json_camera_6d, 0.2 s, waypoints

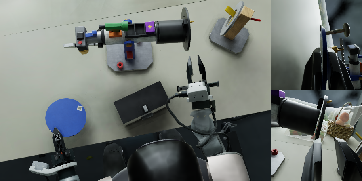R 155 -83 809, -13 -99 6, 96 -14 -23, 16. L -229 117 859, -32 -90 28, 20 -35 -91, 5. Camera 933, 0 -20 -98
{"right": {"position": [0.155, -0.083, 0.809], "rotation": [-0.240, -0.024, -0.971, 0.963, -0.136, -0.234], "gripper": 0.016}, "left": {"position": [-0.229, 0.117, 0.859], "rotation": [-0.926, 0.239, -0.291, 0.197, -0.352, -0.915], "gripper": 0.005}}

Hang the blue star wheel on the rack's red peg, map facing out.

{"right": {"position": [0.153, -0.076, 0.804], "rotation": [-0.192, -0.016, -0.981, 0.972, -0.141, -0.188], "gripper": 0.016}, "left": {"position": [-0.216, 0.100, 0.850], "rotation": [-0.928, 0.239, -0.286, 0.204, -0.317, -0.926], "gripper": 0.000}}
